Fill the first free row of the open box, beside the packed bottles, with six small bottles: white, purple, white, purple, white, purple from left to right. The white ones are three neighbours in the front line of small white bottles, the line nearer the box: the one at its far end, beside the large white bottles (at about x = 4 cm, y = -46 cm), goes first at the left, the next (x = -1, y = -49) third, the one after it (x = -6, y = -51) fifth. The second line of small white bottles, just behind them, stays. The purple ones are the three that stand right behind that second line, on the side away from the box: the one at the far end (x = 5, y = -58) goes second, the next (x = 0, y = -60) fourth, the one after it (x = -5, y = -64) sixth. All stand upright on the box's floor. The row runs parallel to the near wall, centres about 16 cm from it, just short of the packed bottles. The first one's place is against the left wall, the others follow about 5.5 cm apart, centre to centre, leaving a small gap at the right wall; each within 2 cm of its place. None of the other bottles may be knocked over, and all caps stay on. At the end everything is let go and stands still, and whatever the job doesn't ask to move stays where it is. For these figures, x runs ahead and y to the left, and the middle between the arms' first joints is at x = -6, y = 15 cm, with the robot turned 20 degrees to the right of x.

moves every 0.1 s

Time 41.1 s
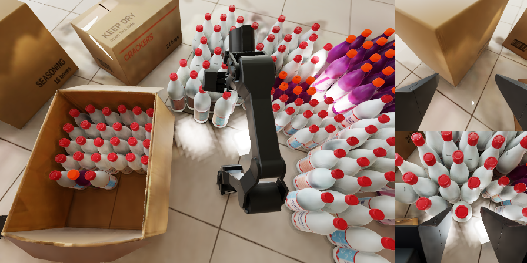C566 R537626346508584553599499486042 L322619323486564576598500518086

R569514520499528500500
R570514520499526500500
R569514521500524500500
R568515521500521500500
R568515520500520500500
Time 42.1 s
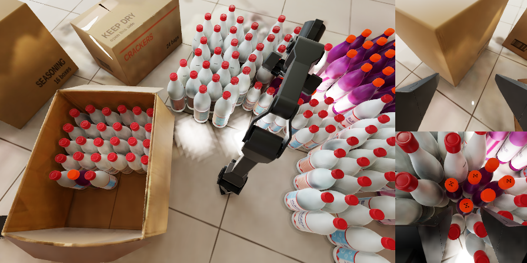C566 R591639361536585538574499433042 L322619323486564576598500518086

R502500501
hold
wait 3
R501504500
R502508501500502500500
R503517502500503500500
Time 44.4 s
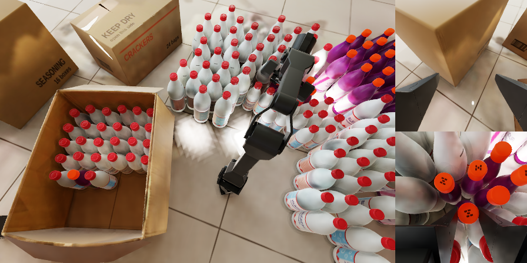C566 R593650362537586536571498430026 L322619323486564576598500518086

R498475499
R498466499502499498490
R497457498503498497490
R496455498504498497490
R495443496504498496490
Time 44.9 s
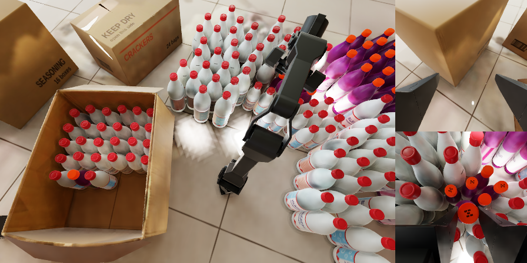C566 R591632361539583539572498431026 L322619323486564576598500518086

R494432495505498495490
R490427494507497494490
R488431494507496494490
R475445492505491496490
R463459490504487497490
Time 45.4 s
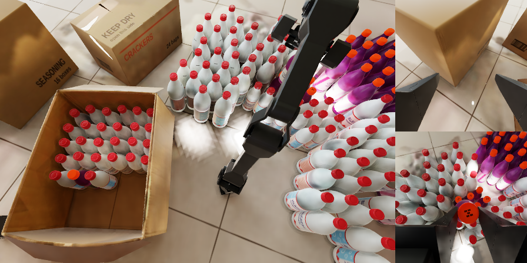C566 R584601359542576550578498438026 L322619323486564576598500518086

R446472487503482498490
R434477485503478499490
R428482483503475499490
R427485482505473499490
R427489481505471499490
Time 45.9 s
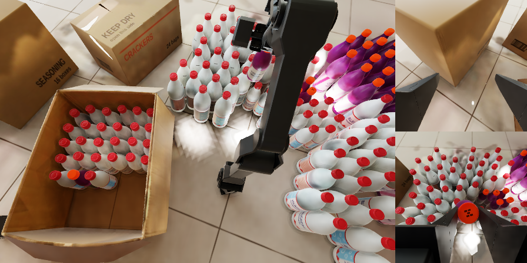C566 R550591352518572567597499475026 L322619323486564576598500518086

R427492480504470499490
R427493478504469499490
R428493476504468500490
R429491473505467501490
R430488471505467502490
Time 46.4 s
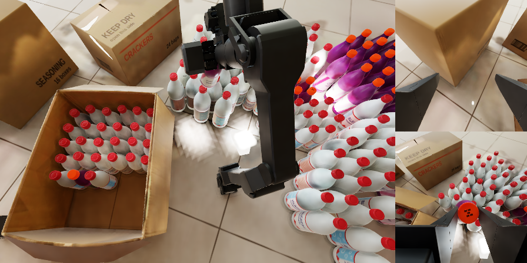C566 R513587341479568571596499529026 L322619323486564576598500518086

R432486467505467502490
R433484464504467503490
R436485460504467503490
R437487458503467502490
R440495454501468500490
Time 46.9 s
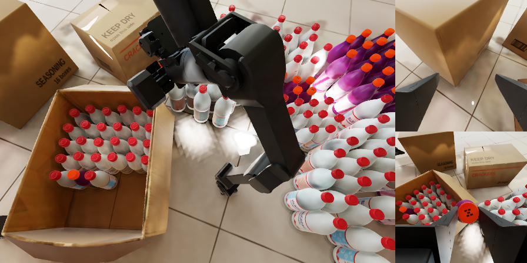C566 R479581322441563550564499577026 L322619323486564576598500518086

R442502451499469499490
R448514447497471495490
R454522445496473492490
R458528444497474491490
R461530445498476491490
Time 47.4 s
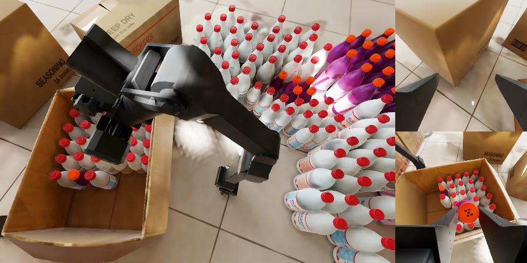C566 R453592294433572515521499598026 L322619323486564576598500518086

R464538448499479492490
R467543451499482493490
R472555465499489493490
R475562475499493493490
R480562487500497494490
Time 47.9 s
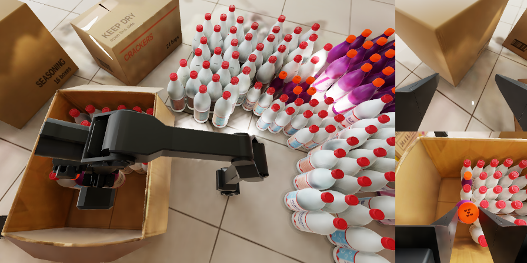C566 R439619275442582499497500600026 L322619323486564576598500518086

R484556492500500495490
R488546497500501496490
R490538498
R493526499500501499490
R494519498
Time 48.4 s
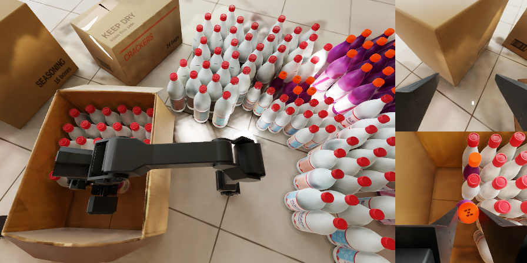C566 R434640273447585500498499600026 L322619323486564576598500518086

R497507500
hold
hold
R499497499
R499497499
hold
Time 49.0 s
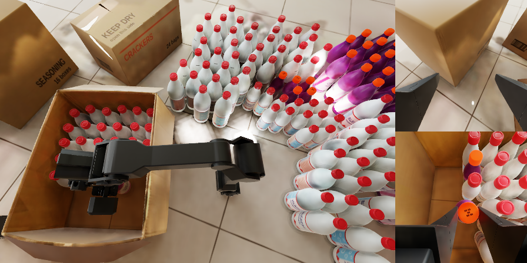C566 R434641273447585500499499600026 L322619323486564576598500518086

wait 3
R500504500
R499507502
R497513504
R494517507
R494516508
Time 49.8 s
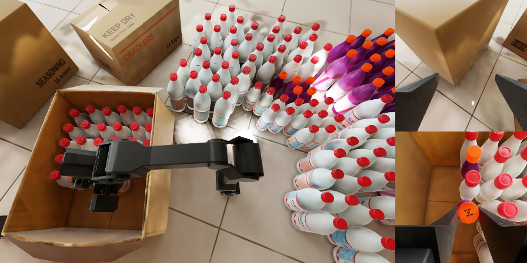C566 R432646275447585500499499600026 L322619323486564576598500518086

R495511507
R496507505
R498508503
R499505501
R500503500
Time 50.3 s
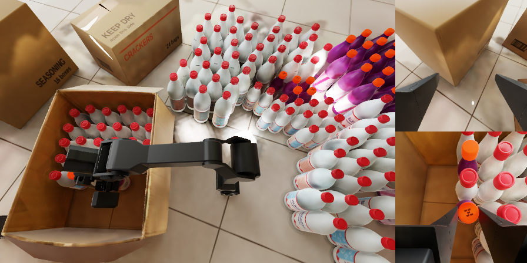C566 R431649277447585500499499600026 L322619323486564576598500518086

hold
hold
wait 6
R500500499500500499518
R500500499500500499518
R500500500500500500514
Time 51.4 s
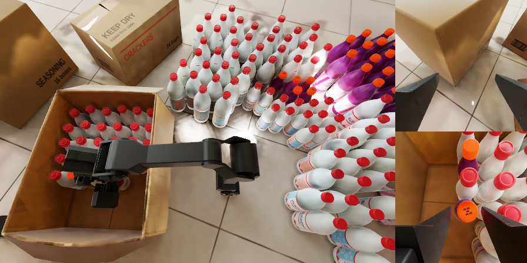C566 R431649277447585500499499600045 L322619323486564576598500518086

R500499500
hold
hold
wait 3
R503494503
R506489505500501499500
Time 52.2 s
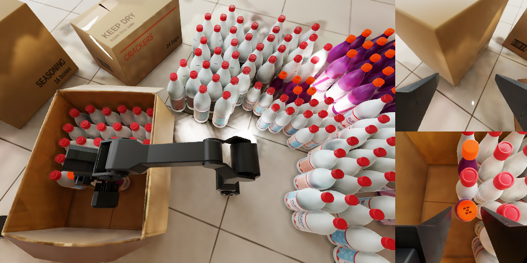C566 R432648277447585500499500600043 L322619323486564576598500518086

R514479512500504499500
R521472517500506499500
R532463528500511499500
R539458536500514499500
R544457542500518499500
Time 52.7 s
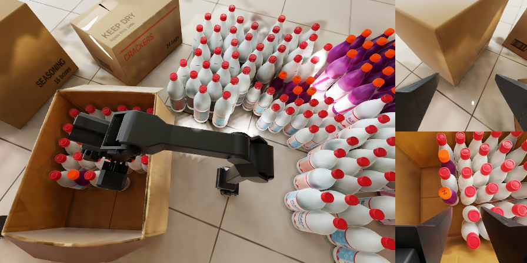C566 R446631290449586508516500599043 L322619323486564576598500518086

R546460545500520498500
R550468547500523498500
R554475548499525498500
R557487548499529499500
R559497547499531499500
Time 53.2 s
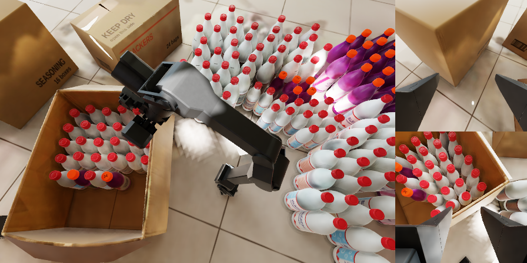C566 R473618314460587528556500583043 L322619323486564576598500518086

R561505546499533498500
R562507545499534498500
R565509542499535499500
R566509539499535499500
R569510532498536499500
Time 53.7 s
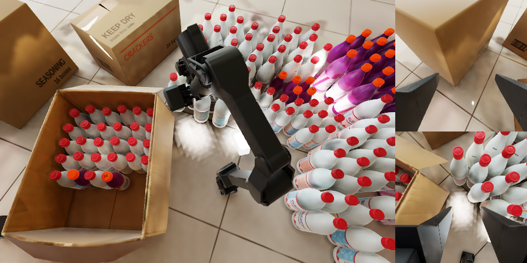C566 R506621335484589543593499536043 L322619323486564576598500518086

R572511526498536500500
R574512517498536500500
R575512509498535500500
R575515501498534500500
R574517497498534500500
